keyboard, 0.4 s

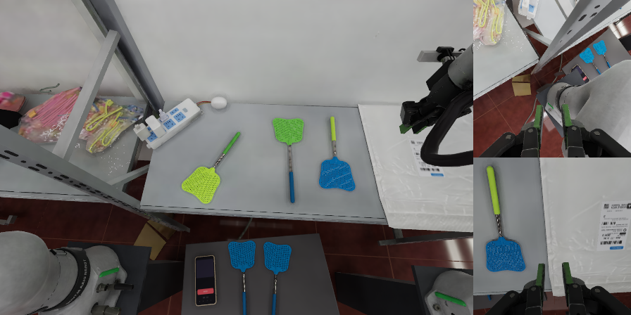R 425 480 298, 1 100 0, 100 -1 -5, 26. L -511 244 64, 40 89 21, 81 -24 -54, 27. Camera 654, -3 91 42, 100 3 0

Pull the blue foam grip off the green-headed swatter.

R> a44 f18 L> d24 r17 s32 k4 e7 j2
